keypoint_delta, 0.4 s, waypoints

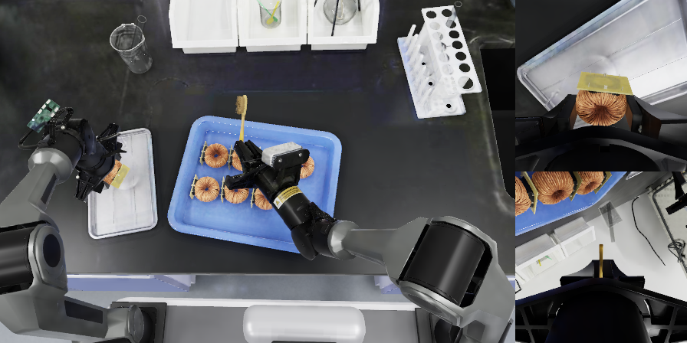R -71 711 327, -56 16 82, -76 -51 -42, 4. L -369 788 319, -12 98 14, -33 9 -94, 52. Camera 856, -6 93 36, 100 7 0

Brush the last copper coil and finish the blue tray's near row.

R500500500497498498504503502 L550448500576493589551483508
